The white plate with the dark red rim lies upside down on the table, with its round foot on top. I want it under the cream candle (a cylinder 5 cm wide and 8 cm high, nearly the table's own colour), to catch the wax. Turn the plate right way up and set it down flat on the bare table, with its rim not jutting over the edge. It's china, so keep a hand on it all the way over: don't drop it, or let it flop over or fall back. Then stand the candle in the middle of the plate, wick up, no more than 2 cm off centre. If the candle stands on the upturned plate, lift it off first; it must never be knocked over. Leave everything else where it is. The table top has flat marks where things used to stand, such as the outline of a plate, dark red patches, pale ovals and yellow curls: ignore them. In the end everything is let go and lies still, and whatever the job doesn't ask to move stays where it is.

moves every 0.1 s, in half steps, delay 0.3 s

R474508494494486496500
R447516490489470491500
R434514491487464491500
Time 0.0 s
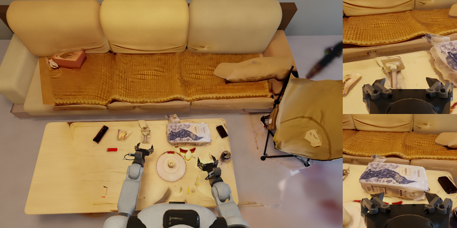C564 R553842337489560579599500514090e582786189 L455870366514559579599499484090e433799222

R437514489487464491500
R437516489487464489500e567492571
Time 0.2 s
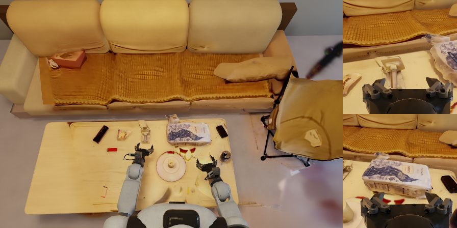C564 R549843336484563576598499521090e585786191 L455870366514559579599499484090e433799222

R437518489487464489500e566490581
R437518489487462489500
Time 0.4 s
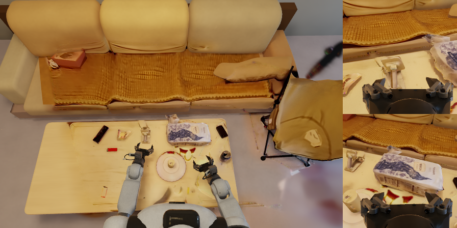C564 R542845334477567571594497533090e591786197 L455870366514559579599499484090e433799222

R435518487487464491500
R443518490487464487500
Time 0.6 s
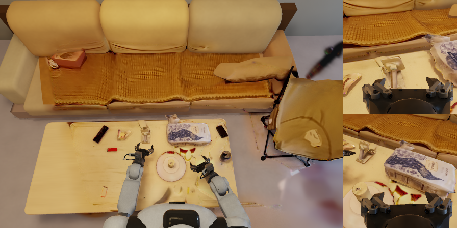C564 R536846333471571564589496545090e597785204 L455870366514559579599499484090e433799222

R441522488487462487500e574428670
R468514496493476491500
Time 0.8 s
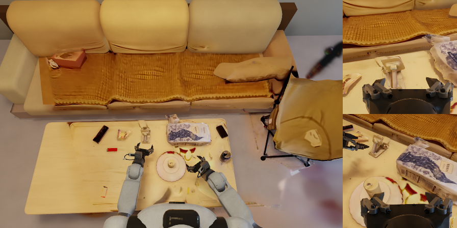C564 R529848332465575556582496557090e606782215 L455870366514559579599499484090e433799222

R474514496494480494500
R467516492490478493500
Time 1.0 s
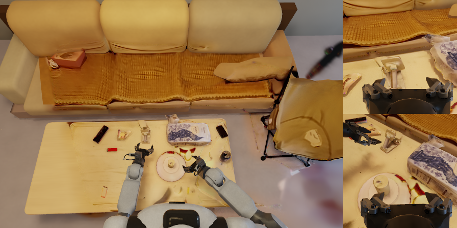C564 R522850330461579547574497567090e614776230 L455870366514559579599499484090e433799222

R466514496492480493500e505462595
R484510501496488494500
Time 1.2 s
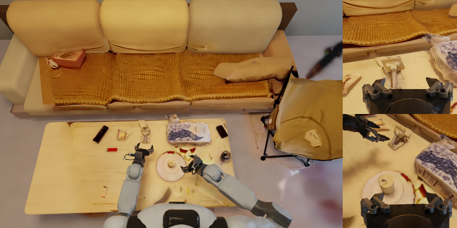C564 R519851330460581542569497573090e618771242 L455870366514559579599499484090e433799222

R488514499496488494500
R484512499496488496500
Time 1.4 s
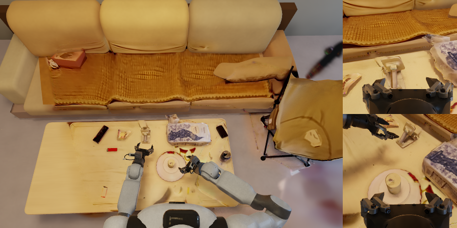C564 R515852329458583536563498578090e618769249 L455870366514559579599499484090e433799222

R486510501496490498500
R490512499496492498500e495480542
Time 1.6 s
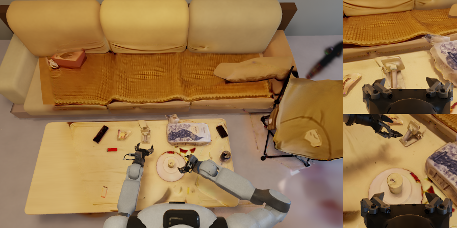C564 R513854329458585533559498581090e618766255 L455870366514559579599499484090e433799222

R490510501496492498500e495476546
R490510503498490496500
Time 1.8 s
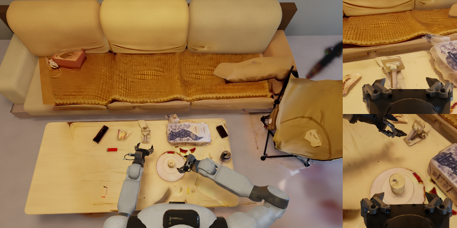C564 R511855328458586529555499583090e617765260 L455870366514559579599499484090e433799222

R488510501496492498500
R492506499498494498500
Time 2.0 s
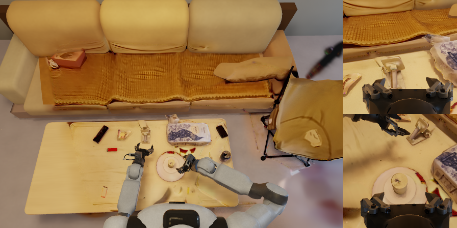C564 R510856328457586528554499584090e617764263 L455870366514559579599499484090e433799222

Re500480526
Re503480520
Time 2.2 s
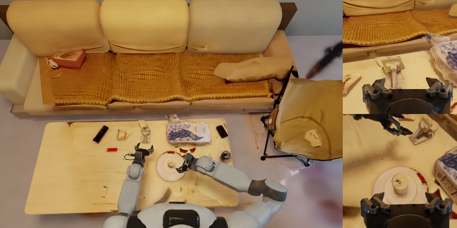C564 R509856328457587525551500586090e616762266 L455870366514559579599499484090e433799222

R504502502
hold
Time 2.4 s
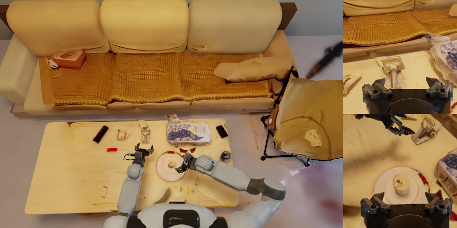C564 R508857328457587524549500587090e615762268 L455870366514559579599499484090e433799222

hold
hold
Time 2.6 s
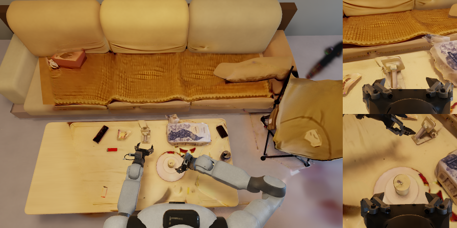C564 R508857328458587524549500587090e615760270 L455870366514559579599499484090e433799222

hold
R482524503
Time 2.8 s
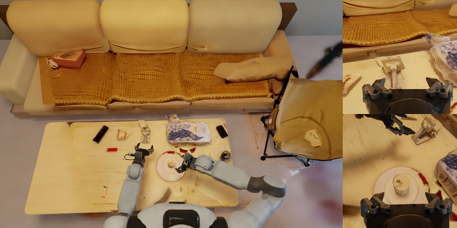C564 R508857328458587524549499587090e615760269 L455870366514559579599499484090e433799222

R466546506
R468542502
R480540505e474502532
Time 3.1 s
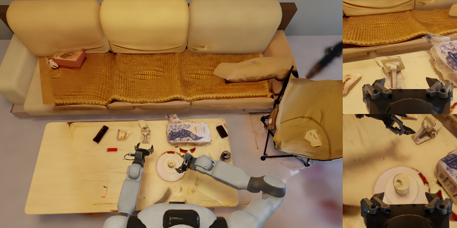C564 R508858329458587524549499587090e614761270 L455870366514559579599499484090e433799222

R481538511e473496538
R481536509
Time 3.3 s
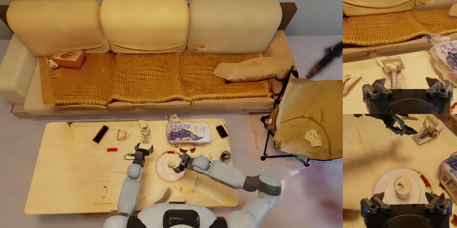C564 R504862329457587524549500587090e611763272 L455870366514559579599499484090e433799222

R487530507
R492520505
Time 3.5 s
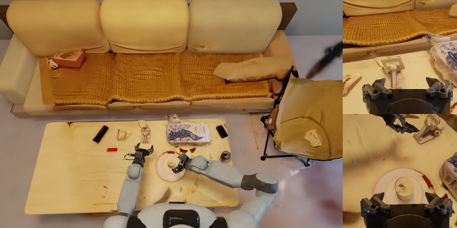C564 R502866330457587524549500587090e609764274 L455870366514559579599499484090e433799222

R492518503e486490523
R492516503e486486529
